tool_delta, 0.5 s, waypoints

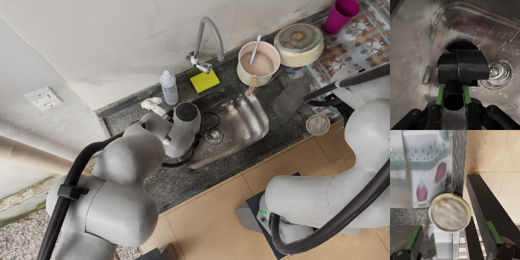R 531 1022 350, -14 99 -9, 51 0 -86, 91. L -23 1150 296, 1 100 -1, 69 0 72, 30. Camera 1104, 0 96 28, 100 0 0

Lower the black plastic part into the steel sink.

R509495529501500505501 L505507514500502500470
